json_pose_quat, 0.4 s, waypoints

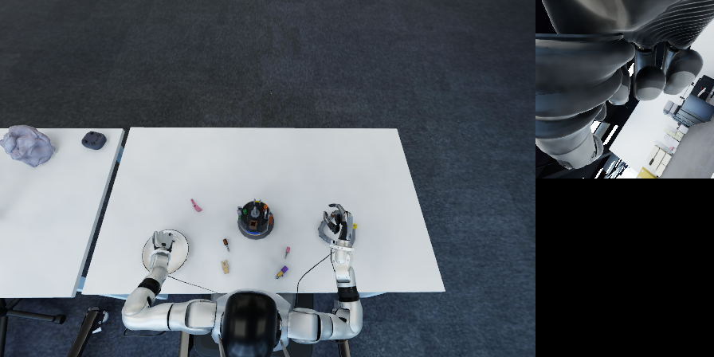R 352 -218 273, 51 84 19, 66 -52 54, 21, tips -41 77 128, -38 111 128, -32 75 77, -47 78 73, -57 81 60. L 236 384 47, -2 25 -97, 100 3 -1, 51, tips 10 66 135, 8 131 131, 14 81 76, 29 84 75, 42 84 66. Camera -6 -28 1121, 48 2 -88, 8 -100 2
{"right": {"position": [0.352, -0.218, 0.273], "rotation": [0.172, -0.442, -0.457, -0.753], "gripper": 0.021, "thumb": [-0.041, 0.077, 0.128], "index": [-0.038, 0.111, 0.128], "middle": [-0.032, 0.075, 0.077], "ring": [-0.047, 0.078, 0.073], "little": [-0.057, 0.081, 0.060]}, "left": {"position": [0.236, 0.384, 0.047], "rotation": [0.094, -0.690, -0.712, -0.086], "gripper": 0.051, "thumb": [0.010, 0.066, 0.135], "index": [0.008, 0.131, 0.131], "middle": [0.014, 0.081, 0.076], "ring": [0.029, 0.084, 0.075], "little": [0.042, 0.084, 0.066]}}

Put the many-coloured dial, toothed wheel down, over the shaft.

{"right": {"position": [0.352, -0.217, 0.273], "rotation": [0.173, -0.442, -0.457, -0.752], "gripper": 0.025, "index": [-0.038, 0.110, 0.128]}, "left": {"position": [0.236, 0.384, 0.048], "rotation": [0.098, -0.692, -0.710, -0.086], "gripper": 0.004}}
